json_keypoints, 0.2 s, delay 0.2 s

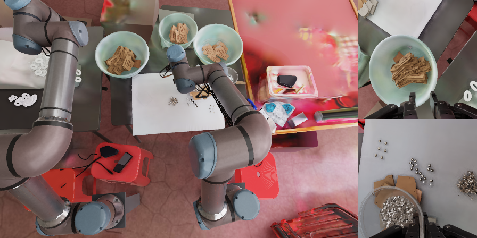R 619 -132 97, 3 -24 -97, -12 96 -24, 8. L 751 356 311, 20 -25 -95, -55 77 -32, 25. Camera 108 -6 1108, 29 -6 -95, -8 -100 4
{"right": {"points": [615.1, -103.1, 213.5, 620.7, -145.3, 100.5, 617.3, -118.4, 93.7]}, "left": {"points": [726.1, 385.8, 424.5, 738.1, 373.6, 303.6, 762.9, 339.1, 317.9]}}

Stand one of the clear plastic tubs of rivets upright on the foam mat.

{"right": {"points": [582.0, 62.0, 194.8, 586.1, 22.7, 81.1, 583.6, 41.9, 76.1]}, "left": {"points": [726.0, 386.0, 424.4, 738.1, 373.6, 303.6, 762.9, 339.1, 317.9]}}
